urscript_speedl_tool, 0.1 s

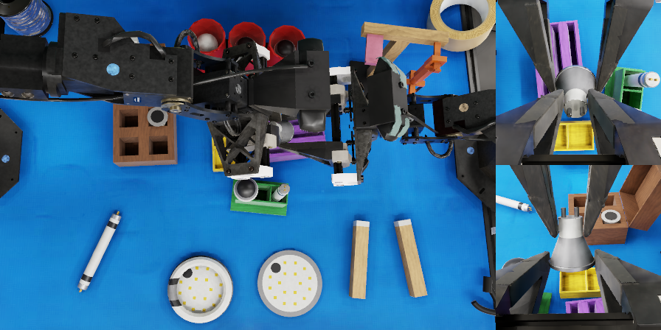R 73 580 149, -96 28 -2, -2 0 100, 32. L 58 554 149, 53 85 2, 2 1 -100, 16. Camera 757, 4 98 17, 100 -4 0

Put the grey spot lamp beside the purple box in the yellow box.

speedl(in_tool([0.000, 0.000, 0.000, 0.00, 0.00, 0.00]), a=5) # right
rq_move(150) # right
speedl(in_tool([0.000, 0.000, 0.000, 0.00, 0.00, 0.00]), a=5) # left
rq_move(213) # left
